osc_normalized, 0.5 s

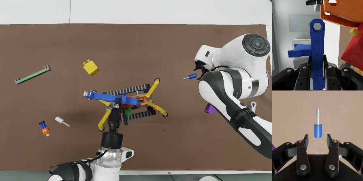R 624 -313 67, 0 0 -100, 96 27 0, 46. L 481 65 222, 99 -14 -10, -10 1 -99, 21. Camera 462 0 748, 11 0 -99, 0 -100 0

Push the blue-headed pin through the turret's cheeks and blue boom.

[0.000, 0.002, -0.182, -0.001, 0.007, 0.025, -0.05, 0.003, 0.002, 0.000, 0.000, 0.000, 0.000, 1.00]
